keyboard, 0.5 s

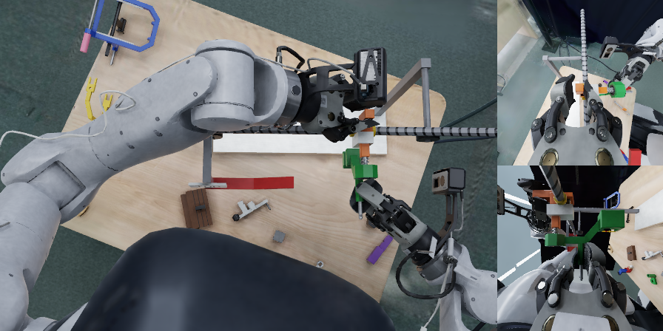R 181 783 87, -73 -2 68, 2 100 4, 12. L 180 706 189, 86 50 -1, -1 1 -100, 15. Camera 1092, 0 99 16, 100 0 0

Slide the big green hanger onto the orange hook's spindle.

R> w4 x12 L> x15
